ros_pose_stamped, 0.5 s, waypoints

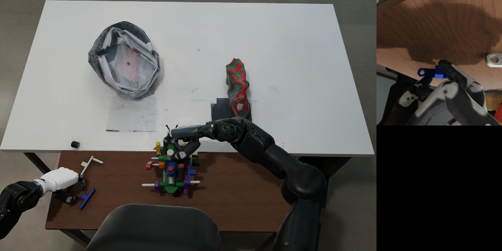R 440 32 172, -73 64 -25, 65 76 1, 18, tips -74 92 151, -80 133 160, -83 101 130, -110 121 131, -96 103 84. L 358 323 23, -32 -63 -71, 92 -40 -6, 23, tips 65 99 154, 69 144 159, 74 111 130, 101 133 132, 88 112 84. Camera 28 -40 1102, 49 2 -87, 5 -100 1
right_pose: {position: {x: 0.4401, y: 0.0317, z: 0.1717}, orientation: {x: -0.272, y: -0.741, z: -0.219, w: 0.573}}
right_gripper: {position: 0.0181}
right_thumb: {thumb_x: -0.0739, thumb_y: 0.0916, thumb_z: 0.1508}
right_index: {index_x: -0.0801, index_y: 0.1333, index_z: 0.1601}
right_middle: {middle_x: -0.0827, middle_y: 0.1015, middle_z: 0.1296}
right_ring: {ring_x: -0.1103, ring_y: 0.1209, ring_z: 0.1308}
right_little: {little_x: -0.0965, little_y: 0.1033, little_z: 0.0844}
left_pose: {position: {x: 0.3583, y: 0.3234, z: 0.0234}, orientation: {x: 0.766, y: 0.517, z: -0.334, w: 0.186}}
left_gripper: {position: 0.0225}
left_thumb: {thumb_x: 0.0649, thumb_y: 0.0990, thumb_z: 0.1539}
left_index: {index_x: 0.0691, index_y: 0.1441, index_z: 0.1592}
left_middle: {middle_x: 0.0738, middle_y: 0.1109, middle_z: 0.1301}
left_ring: {ring_x: 0.1012, ring_y: 0.1327, ring_z: 0.1322}
left_little: {little_x: 0.0884, little_y: 0.1117, little_z: 0.0836}

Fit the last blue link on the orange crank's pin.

right_pose: {position: {x: 0.4414, y: 0.0304, z: 0.1695}, orientation: {x: -0.281, y: -0.739, z: -0.218, w: 0.572}}
right_gripper: {position: 0.0000}
right_thumb: {thumb_x: -0.0741, thumb_y: 0.0910, thumb_z: 0.1510}
right_index: {index_x: -0.0801, index_y: 0.1330, index_z: 0.1600}
right_ring: {ring_x: -0.1103, ring_y: 0.1208, ring_z: 0.1308}
left_pose: {position: {x: 0.3516, y: 0.3132, z: 0.0091}, orientation: {x: 0.765, y: 0.515, z: -0.339, w: 0.187}}
left_gripper: {position: 0.0278}
left_thumb: {thumb_x: 0.0649, thumb_y: 0.0993, thumb_z: 0.1538}
left_index: {index_x: 0.0690, index_y: 0.1435, index_z: 0.1590}
left_middle: {middle_x: 0.0737, middle_y: 0.1109, middle_z: 0.1300}
